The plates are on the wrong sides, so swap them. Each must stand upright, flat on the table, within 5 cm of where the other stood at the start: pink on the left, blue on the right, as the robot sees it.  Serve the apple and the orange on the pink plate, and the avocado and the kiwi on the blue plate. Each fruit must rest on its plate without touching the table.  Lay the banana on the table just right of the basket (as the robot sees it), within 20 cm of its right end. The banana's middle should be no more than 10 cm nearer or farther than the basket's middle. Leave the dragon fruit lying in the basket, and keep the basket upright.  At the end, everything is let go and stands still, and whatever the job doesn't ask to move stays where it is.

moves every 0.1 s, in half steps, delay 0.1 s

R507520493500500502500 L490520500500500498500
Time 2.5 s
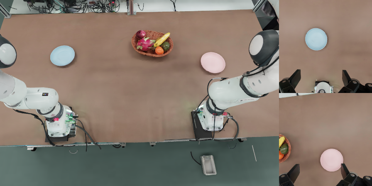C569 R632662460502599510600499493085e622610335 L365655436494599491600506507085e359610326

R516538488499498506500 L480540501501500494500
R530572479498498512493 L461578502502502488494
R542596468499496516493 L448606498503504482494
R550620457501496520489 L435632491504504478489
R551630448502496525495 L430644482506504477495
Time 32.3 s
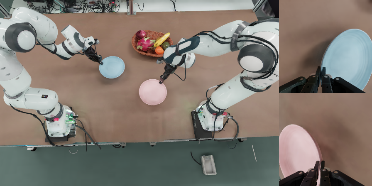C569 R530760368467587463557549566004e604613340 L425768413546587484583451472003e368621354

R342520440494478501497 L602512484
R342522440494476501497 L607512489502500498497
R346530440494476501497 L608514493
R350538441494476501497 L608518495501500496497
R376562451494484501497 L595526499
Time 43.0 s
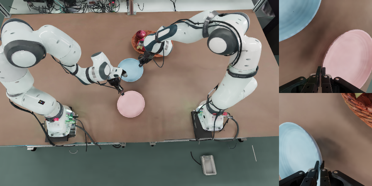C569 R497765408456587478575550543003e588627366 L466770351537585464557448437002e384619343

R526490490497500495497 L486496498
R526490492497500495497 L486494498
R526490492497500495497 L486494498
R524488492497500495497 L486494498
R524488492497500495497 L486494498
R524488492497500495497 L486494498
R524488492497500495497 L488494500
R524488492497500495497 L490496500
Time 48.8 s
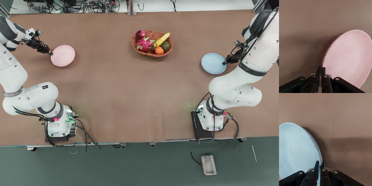C569 R667776423451587495587549501003e643627373 L316773438552586495585448492002e330635366

R508516526506498499497 L489530516
R508516524506498499497 L492528515
R508516524506498499497 L492526513
R508516524506498499497 L492526513
R508516524506498499497 L492526513
R508516524506498499497 L494524511
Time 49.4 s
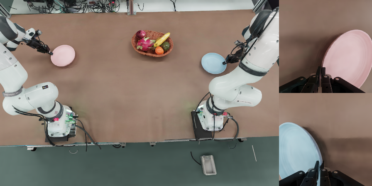C569 R667776424451587496587549501003e643627373 L316774439551586495585448492002e330636367

R507516519 L494520511
R508516513 L496518510
R505512507 L496516510
R503508505 L496516510
R503504505 L496516510
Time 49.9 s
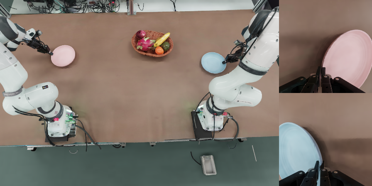C569 R667778426451587497587549503003e643628374 L316775439551586495585448492002e329637368

R504502503 L496516510
R504502503 L496516510
R502502502 L496516510
L497514508
L499512506
R502502502 L499510506
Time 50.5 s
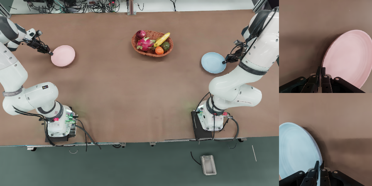C569 R668778426451587497587549503003e643628374 L315775440551586495585449492002e329637368

L499510506
L499510506
L499510506
L497508506
L497508504
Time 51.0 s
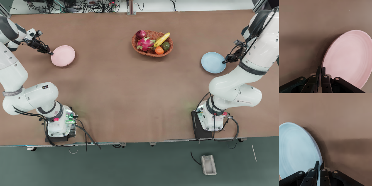C569 R668778427451587498587549503003e643628375 L315776440551586495585448491002e329638368

L497508504
R500500498500500500521 L497508504500500500522
R500500498500500500521 L497506504500500500522
R500500500500500500521 L497506504500500500521
R500500500500500500509 L500504502500500500510
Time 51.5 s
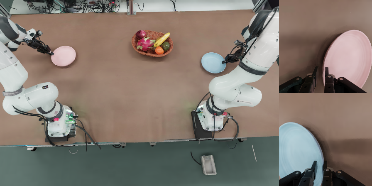C569 R668778426451587498587549503024e644628374 L315777440551586495585449491024e329638369

R510482500 L489480502
R520462501 L478458500
R530434501 L489430504500496500500
R535408496499500496500 L507410505498492500500
R532372489496498485500 L565414509496484499506
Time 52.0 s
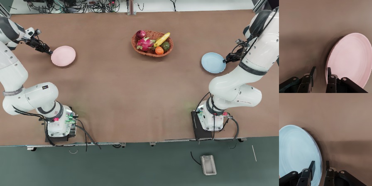C569 R672774428452588499588548504024e643626371 L312773443551586497586449491024e330638369

R525348486496500473500 L615424513494478499506
R508338485497500469500 L660440510492472499509
R493340483497502467500 L682454505490470500500
R483372477499502471500 L684460500490468500508
R484404475498502477500 L679458499492466501505
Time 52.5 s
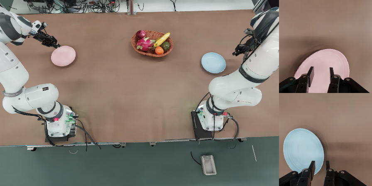C569 R678748430469595499595531504024e637617357 L338764452552586502585448504034e339631366

R488446474498502486500 L671458497492466501509
R494478475497502491500 L667456497491466503505
R498496477495502493500 L665456496491466503509
R501502480495502493500 L664456500491466503500
R501500484495502495500 L662458500494466501508
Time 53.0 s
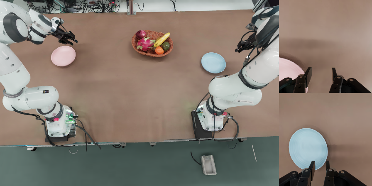C569 R676742428473596500596527504024e634613347 L372760458551586508583449522048e351627363

R498498486495502495500 L660458502494466501500
R498498488495500495500 L658460503492466501508
R498498488495500495500 L658460503492466501505
R498498488495500495500 L657458509494466499509
R500498488495502495500 L660458516494466499505
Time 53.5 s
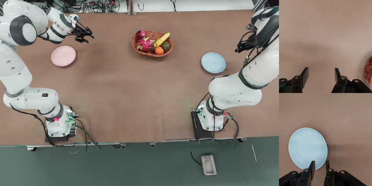C569 R676742428473596500596527504024e634613347 L404755463548587515578451539056e363626362

R500498486495502495500 L660458524494466497509
R498496489 L659462530494466497500
R498496489 L659470534494468497508
R498496489 L658476538494470499500
R500496490 L657480544494470499508
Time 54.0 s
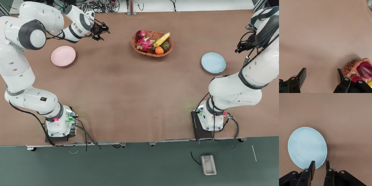C569 R676742428473596499596527504024e633613348 L437748467546586522567450555069e375628362

R500496490 L656480548496468499500
R500496490 L658478550496468499516
R498496489 L660478550496468499512
R497496491 L662476551496468499511
R497496493 L662476553496470499500
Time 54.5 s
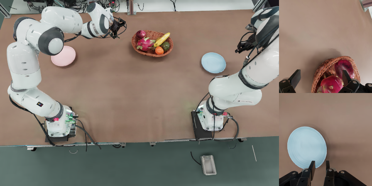C569 R677742428474596498596526504024e633613348 L469744473543586528554451568085e391637364

R497494493 L644500550496472501500
R497494493 L626524549496476501500
R499494494 L580546543498482502500
R497494493 L542558539498488502500
R497494493 L511542532499492504500
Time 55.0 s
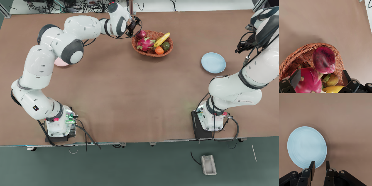C569 R677742428474597498596526504024e633613348 L493749477540586531545452575085e405650365

R497494493 L494518525499494504500
R497494493 L491494519500494502500
R497494493 L490482513
R497494493 L490482509
R497494495 L489486508498494502500
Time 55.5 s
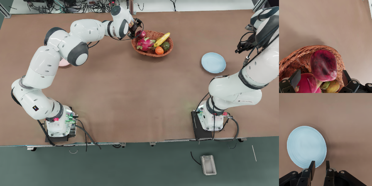C569 R677742427474597498597526503024e633613347 L494752480540586532545452575085e408656368

R498496498 L487488506498494502500
L487490506498494502500
L487490506498494502500
L487490506498494502500
L487490506
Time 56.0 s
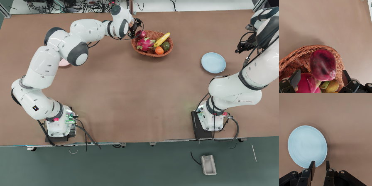C569 R676741427475597498597526503024e633612346 L494752480540586532545451575085e408656368

L487490506
L487490504
L490490500
L494492497
L497494493
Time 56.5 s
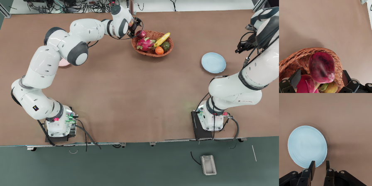C569 R676741427475597498597525503024e633612346 L493752482538586533543452576085e407655368

L497494493
L497494493
L497494493
L497494493
L497494493
L497494493
L497496493
L499498494
L499500494
